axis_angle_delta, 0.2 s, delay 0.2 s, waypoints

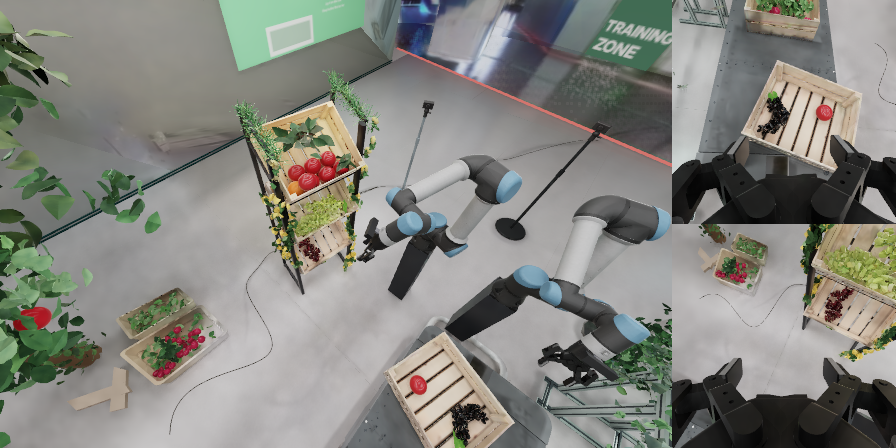R 507 -378 658, 25 -46 -85, -93 -35 -8, 85. L 390 407 541, 56 -11 -82, 3 -99 15, 85. Camera 988 -97 1559, -45 -41 -79, -67 74 0

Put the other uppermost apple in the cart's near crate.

right position: -3.2 -10.0 8.6; rotation: -0.26 -0.15 -0.95 13.9; gripper: 8.5
left position: 0.1 0.0 0.0; rotation: -0.69 0.45 0.57 0.5; gripper: 8.5
